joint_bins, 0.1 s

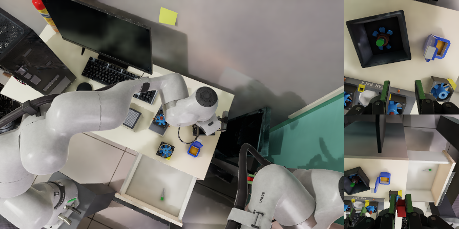R joints -13 -15 -3 -129 13 106 61, 433 -376 326, -5 26 -96, -98 -18 0, 12. L joints -4 39 -41 -89 27 118 22, 560 -108 175, 0 -1 -100, -95 -32 0, 35. Camera 294 -122 1147, 26 13 -96, 47 -88 1

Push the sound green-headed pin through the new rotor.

128 128 128 128 128 128 128 1 123 134 133 136 127 128 128 104
